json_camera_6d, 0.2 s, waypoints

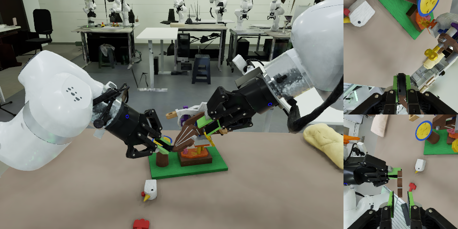R 82 24 562, -75 49 44, 66 51 55, 26. L -22 83 612, 67 51 54, 34 -86 39, 14. Camera 541, 0 -89 -45
{"right": {"position": [0.082, 0.024, 0.562], "rotation": [-0.044, -0.707, 0.706, 0.656, 0.513, 0.554], "gripper": 0.026}, "left": {"position": [-0.022, 0.083, 0.612], "rotation": [-0.664, 0.077, 0.744, 0.339, -0.856, 0.391], "gripper": 0.014}}

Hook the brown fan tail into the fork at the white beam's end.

{"right": {"position": [0.074, 0.028, 0.566], "rotation": [-0.044, -0.707, 0.706, 0.656, 0.512, 0.554], "gripper": 0.026}, "left": {"position": [-0.022, 0.083, 0.612], "rotation": [-0.665, 0.078, 0.743, 0.337, -0.856, 0.392], "gripper": 0.000}}
